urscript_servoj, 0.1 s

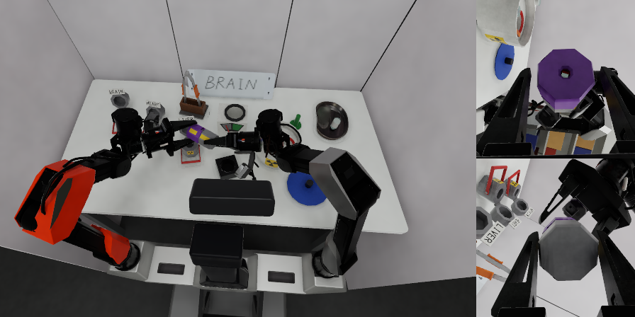R joints 39 108 -62 -27 45 -129, 283 50 238, 6 97 -25, -43 25 87, 48. L joints -16 89 -43 -29 -44 -87, 310 116 240, 48 -85 -21, 23 -11 97, 62. Camera -125 -22 899, 48 0 -88, 3 -100 2
servoj([0.6725, 1.8927, -1.0761, -0.4773, 0.7839, -2.2505]) # right
rq_move(136) # right
servoj([-0.2735, 1.5517, -0.7520, -0.5071, -0.7695, -1.5140]) # left
rq_move(102) # left

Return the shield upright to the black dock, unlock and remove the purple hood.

rq_move(244) # right
servoj([-0.3030, 1.5846, -0.7601, -0.5342, -0.7527, -1.5248]) # left
rq_move(101) # left
